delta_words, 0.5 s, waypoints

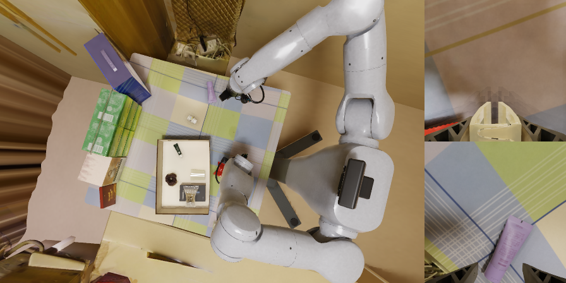R 73 940 272, -16 99 5, -79 -10 -60, 26. L 99 1094 -55, 0 100 0, 82 0 -57, 26. Camera 1134, 0 100 7, 100 0 0

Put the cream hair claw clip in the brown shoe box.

R right 0 tipaway 0 open 1 L left 1 up 43 near 1 tipaway 0 close 26
